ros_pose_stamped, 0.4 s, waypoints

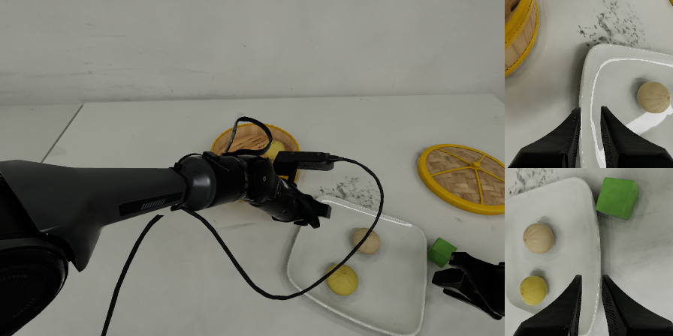R 189 -260 66, 45 29 -84, -42 -76 -49, 19. L 326 -49 65, 27 -49 -83, -45 -83 34, 19. Camera 23 47 513, 69 0 -72, -2 -100 -2
right_pose: {position: {x: 0.1887, y: -0.2595, z: 0.0656}, orientation: {x: -0.921, y: 0.270, z: -0.184, w: 0.214}}
right_gripper: {position: 0.0192}
left_pose: {position: {x: 0.3261, y: -0.0494, z: 0.0646}, orientation: {x: 0.936, y: -0.193, z: 0.192, w: 0.221}}
left_gripper: {position: 0.0189}

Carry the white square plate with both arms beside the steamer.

right_pose: {position: {x: 0.1976, y: -0.2486, z: 0.0257}, orientation: {x: -0.921, y: 0.269, z: -0.183, w: 0.214}}
right_gripper: {position: 0.0188}
left_pose: {position: {x: 0.3282, y: -0.0515, z: 0.0253}, orientation: {x: 0.936, y: -0.193, z: 0.192, w: 0.222}}
left_gripper: {position: 0.0185}
